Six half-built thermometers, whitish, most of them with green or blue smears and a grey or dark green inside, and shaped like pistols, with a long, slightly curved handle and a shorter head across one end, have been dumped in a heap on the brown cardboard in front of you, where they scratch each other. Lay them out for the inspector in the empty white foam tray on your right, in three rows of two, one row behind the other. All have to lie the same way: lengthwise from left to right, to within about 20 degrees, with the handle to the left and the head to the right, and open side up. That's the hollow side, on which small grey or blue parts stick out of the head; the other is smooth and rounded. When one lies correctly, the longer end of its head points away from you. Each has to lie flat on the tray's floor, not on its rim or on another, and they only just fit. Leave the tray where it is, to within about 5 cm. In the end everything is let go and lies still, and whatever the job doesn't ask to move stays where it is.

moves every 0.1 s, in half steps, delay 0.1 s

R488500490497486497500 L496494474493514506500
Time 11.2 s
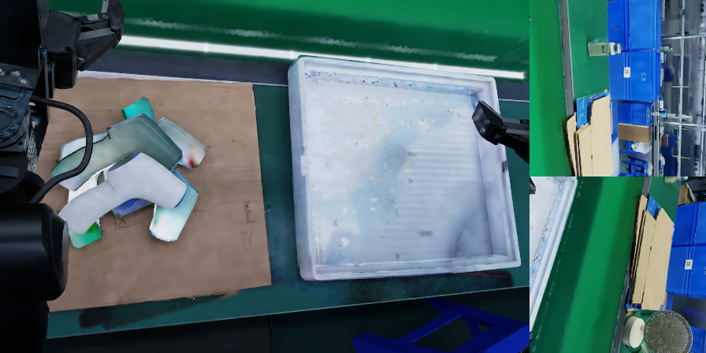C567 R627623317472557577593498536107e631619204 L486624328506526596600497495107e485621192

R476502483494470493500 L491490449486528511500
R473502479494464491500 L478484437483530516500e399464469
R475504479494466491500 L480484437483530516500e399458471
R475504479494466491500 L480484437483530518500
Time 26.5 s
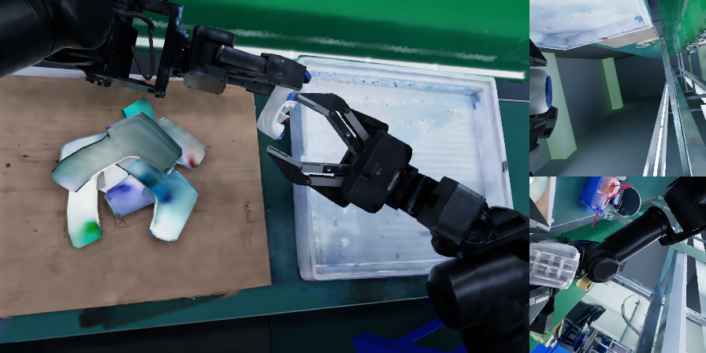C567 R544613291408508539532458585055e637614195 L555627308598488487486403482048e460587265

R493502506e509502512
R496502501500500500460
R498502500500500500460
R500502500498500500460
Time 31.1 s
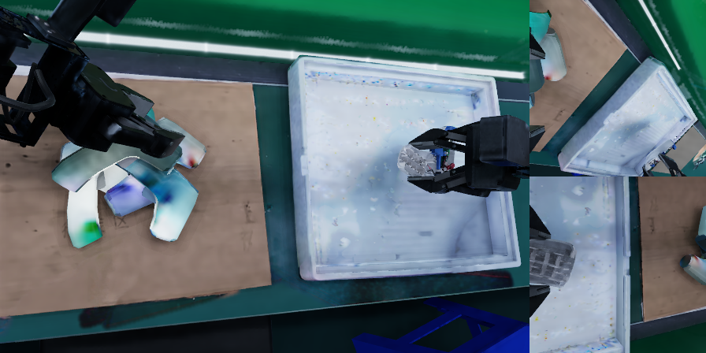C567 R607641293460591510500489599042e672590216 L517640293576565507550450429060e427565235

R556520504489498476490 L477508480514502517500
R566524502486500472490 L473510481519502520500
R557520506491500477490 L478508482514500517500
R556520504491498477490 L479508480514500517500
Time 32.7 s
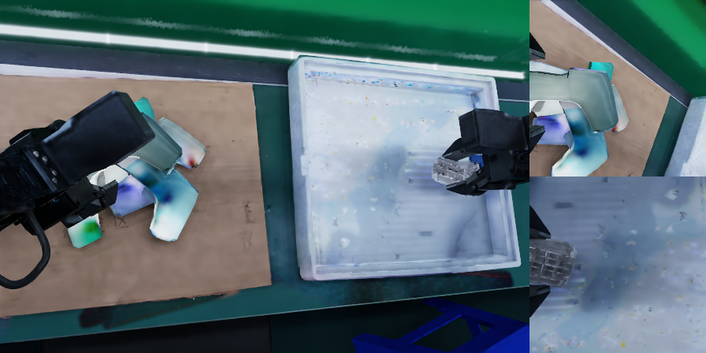C567 R630650293492600494498506600042e678579229 L499645282537584541560512421060e422558217

L491506488504500507500
L492506492506502507500
L492506490506500507500
L493506487503500505500
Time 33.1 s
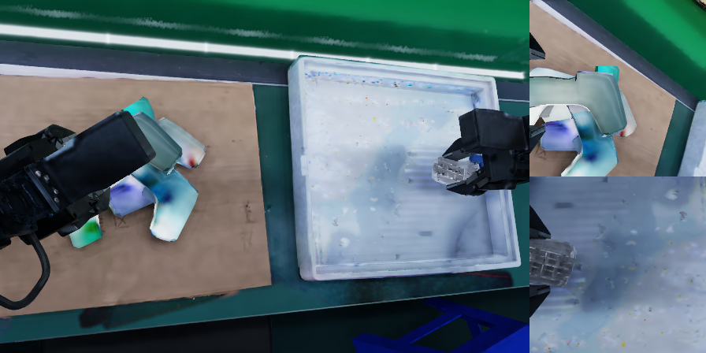C567 R630650293493600494498506600042e678579229 L497646281532583545559520422060e422558215

L494506491
L497504495
L499504496
hold
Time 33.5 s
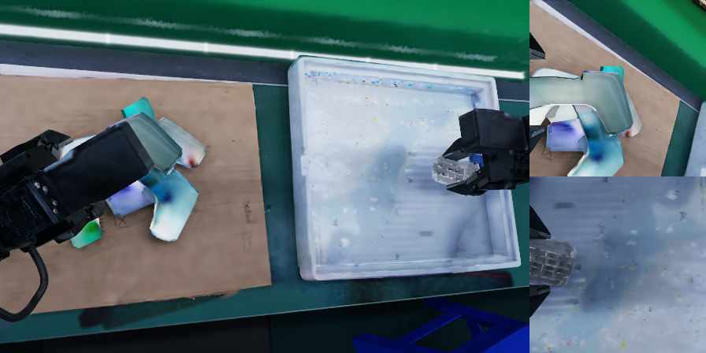C567 R630650293493600494498506600042e678580229 L496647280531584546559521422060e422558215

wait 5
R498528498501502496490 L507526513502500502493
R493554497504502491490 L514552526504500501493
R487548495503502493490 L514548519502500500495
R489542498 L512542516
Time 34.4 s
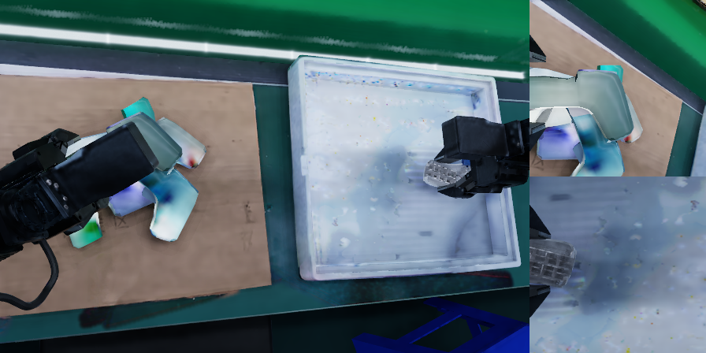C567 R630657293497600496499504600042e677583229 L498653283530583547559523422055e423562220

R494548501 L515542521
R496544499 L514540519
R495534497 L512532516
R496516501500498500514 L506516509500502500460
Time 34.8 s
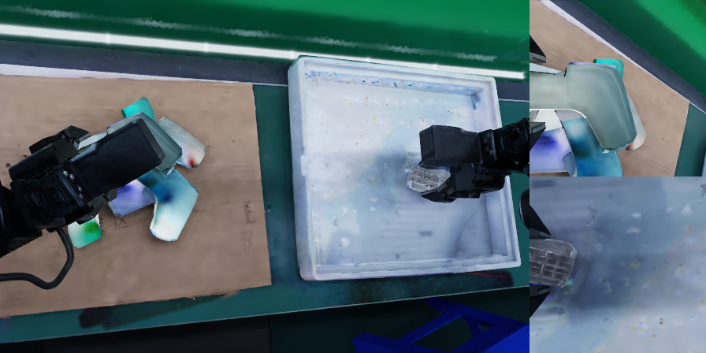C567 R630666293498600496500504600042e674588229 L501661287530583547559523423054e425567226

R496506501500498500508 L503506503500502500460
R498502500500500502505 L500502500500500500460
L500500500500500502460
L500500500500500502460
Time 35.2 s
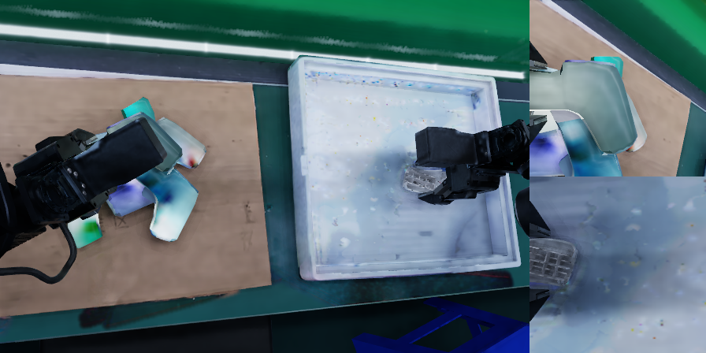C567 R630666293498600497500503600049e674588229 L501662288531583547558523422042e426568227

L500500500498500500460
hold
hold
R498470500
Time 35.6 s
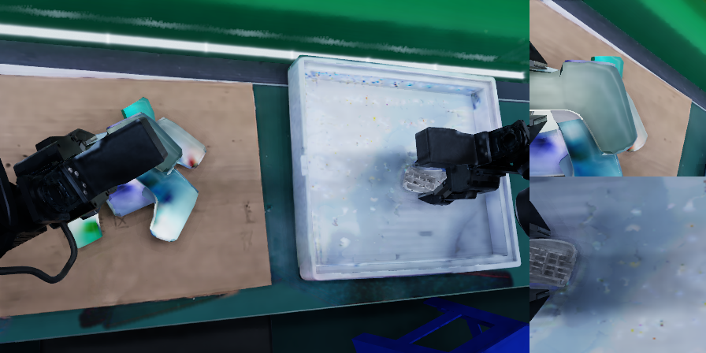C567 R630666293498600496499503600049e674587229 L501662288530583547558523422042e426568227

R500440500
R497424507 L500486500
R493428506 L500474500
R492438508 L501468504
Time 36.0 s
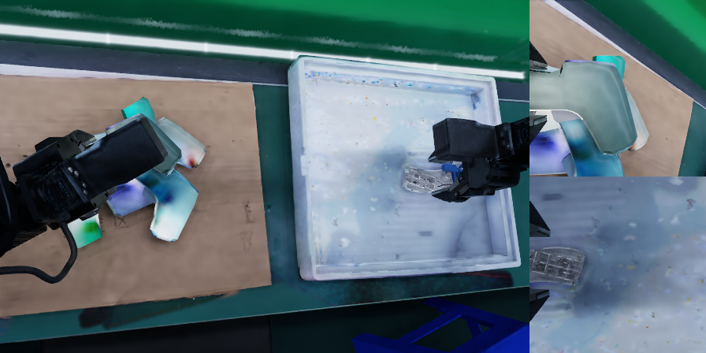C567 R628654293497600496500504600049e676584230 L501660287530584546558522422042e425567227

R495462507 L501478506
R493482506499500504500 L501472504
R493490504494500510500 L502464502
R493490506494500510500 L503462505
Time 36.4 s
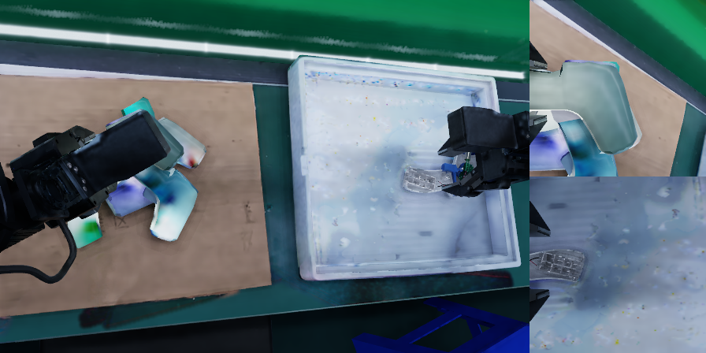C567 R627649293495600495499505600049e677582232 L501656287530584546558522422042e425565226

R497492505495500507500e505490503 L503468505
R497494503497500507500e505488505 L501474504
R501494506501500504500 L501478504
R499496504498500502500 L501482504
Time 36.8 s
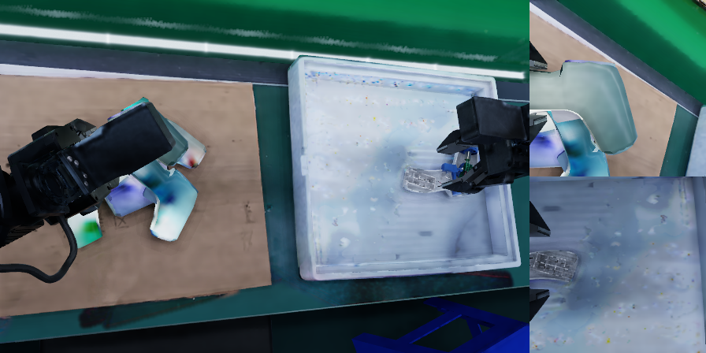C567 R626648294489599492498508600049e677581232 L501651287530583546558522422042e424563225

R498498500497500503500 L503484503
R497496503 L502484502
R498496502499500504500 L500484502
R498496502 L501484504
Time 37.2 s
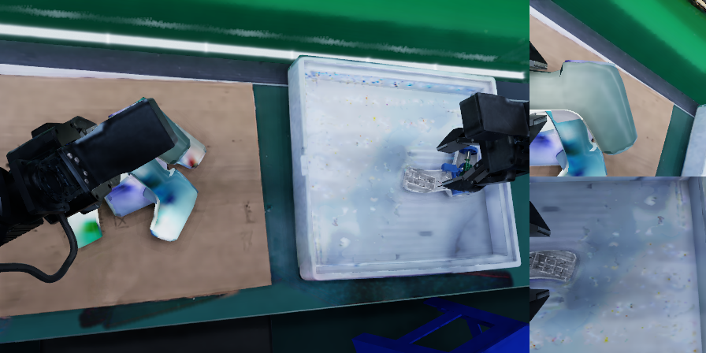C567 R625647294487599490498510600049e677581232 L501648287530583546558522422042e424562224

L501490504
L502494502
Re503492505 L502496502
Re503492505 L500496502
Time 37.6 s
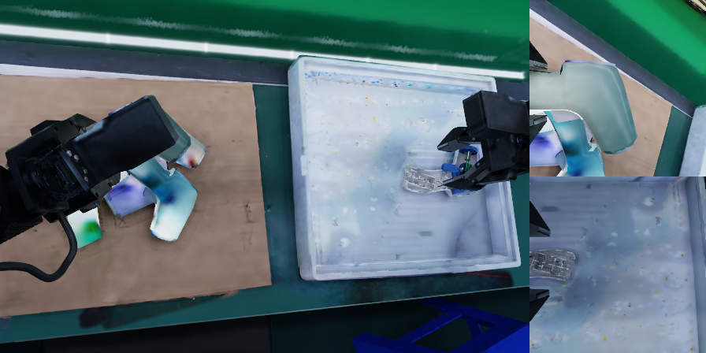C567 R625647294486598490498510599049e677581232 L501647287530583546558522422042e424562224

L500496502
L500496502
L502496502
hold
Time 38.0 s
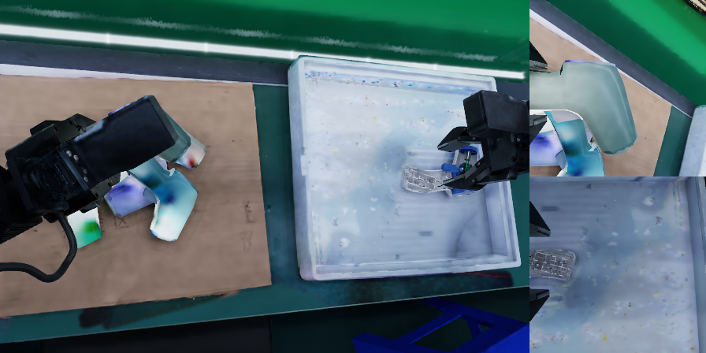C567 R625647294486598490498510599049e678580232 L501647287530583546558522422042e424562224

hold
hold
hold
R476492501491500514500 L514490509514510499490
R451482502484500528500 L530480516528520498490
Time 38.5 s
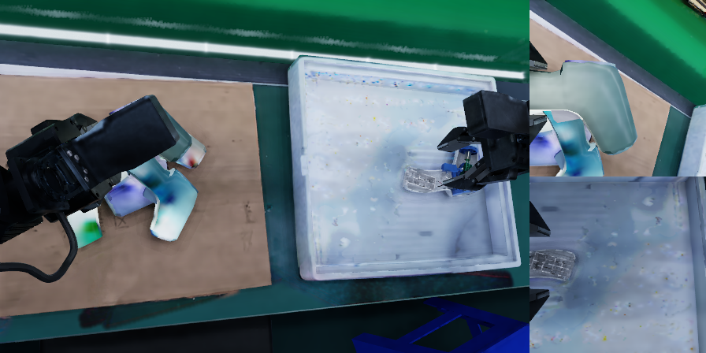C567 R624647294484598488498512599049e677581233 L502646289531582549557525422042e424562224

R443476512485500532500 L538484506528522496490
R444476514485500532500 L535486502526522496490
R444476514485500532505e483520526 L534486505526522496490
R441476513485500532505e484516528 L536488506526522496490
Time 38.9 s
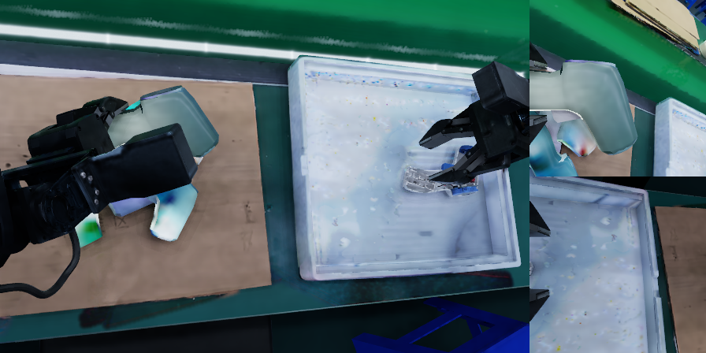C567 R613642294463589475493524597049e673587235 L509640293541568561545543422042e423562222

R446476514484500530505 L534490507526522498490
R443476511483500533500 L535490509526524498490
R441476511483500534500 L535488509526524498490
R441476509483500534500e479516527 L531488512526522498490
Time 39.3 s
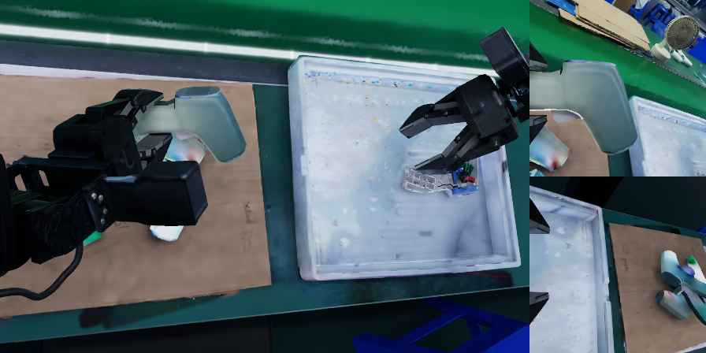C567 R600637296442572463485536592054e668592241 L517635297555551566531561427042e424564222

R441476509483500533500e482508531 L533488511528522498490
R449478511484498528500 L534488513528522498490
R445478510485498532506 L534490513528522498490
R441478509483500534506 L532488515528522498490
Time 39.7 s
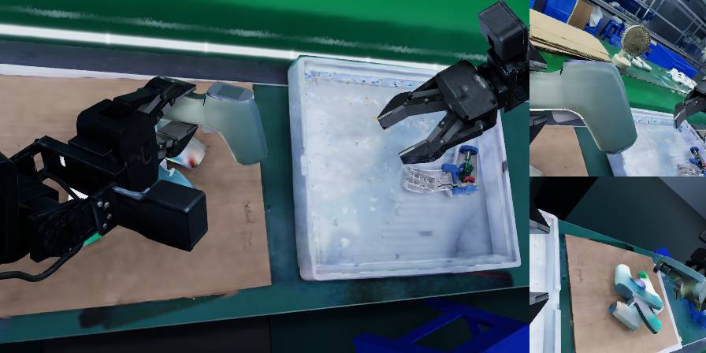C567 R588632297427551454475542587056e663596246 L525630300567534565521576439042e425567225

R440478507481500533506e471518525 L532488515528522498490
R442476507483498533500e471512527 L533486517528522498490
R447478510484498530500 L533484517528524498490
R442476509483500533500 L533482519530524497490e517506548
